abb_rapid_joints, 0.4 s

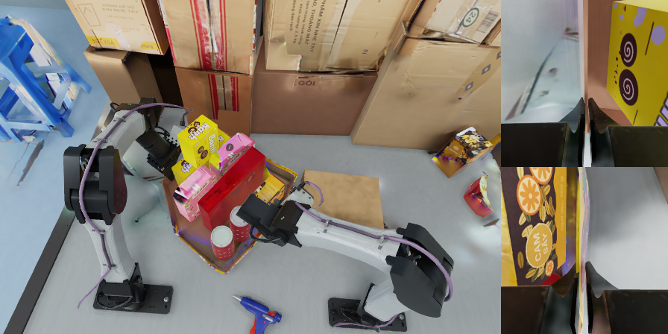R joints 62 93 63 -46 29 96, 202 -38 74, 52 -5 -85, -53 -80 -27, 5. L joints 1 116 90 -66 24 38, 345 267 63, -3 -40 -92, -59 -73 34, 3. Camera -98 15 901, 51 1 -86, 6 -100 3
T_ROB_R: MoveAbsJ [62.2,93.3,62.8,-46.4,29.0,96.3], vmax, fine, tool0;
T_ROB_R: g_MoveTo 5.1;
T_ROB_L: MoveAbsJ [0.9,116.1,90.0,-66.3,23.6,38.1], vmax, fine, tool0;
T_ROB_L: g_MoveTo 3.1;

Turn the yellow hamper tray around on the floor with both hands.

T_ROB_R: MoveAbsJ [63.2,93.0,61.8,-46.4,29.9,97.5], vmax, fine, tool0;
T_ROB_R: g_MoveTo 22.9;
T_ROB_L: MoveAbsJ [1.4,116.9,91.0,-66.8,23.5,39.4], vmax, fine, tool0;
T_ROB_L: g_MoveTo 22.6;
